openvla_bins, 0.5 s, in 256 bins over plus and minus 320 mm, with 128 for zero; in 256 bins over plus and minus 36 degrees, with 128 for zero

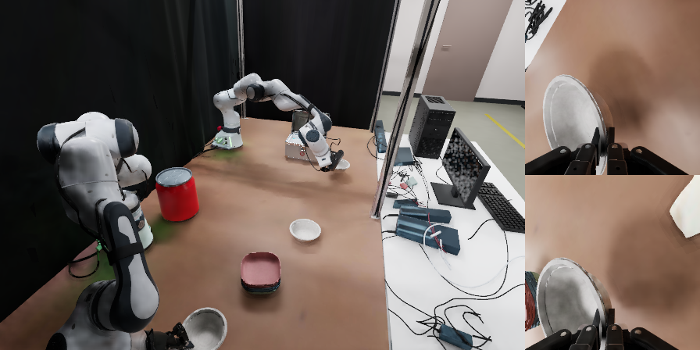R -209 477 768, 47 44 76, -56 82 -13, 8. L 411 -40 1625, 46 44 77, -56 82 -13, 9. Camera 875, 0 -86 -51

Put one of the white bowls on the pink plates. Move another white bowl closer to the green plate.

128 120 123 128 128 128 24 128 120 123 128 128 128 29
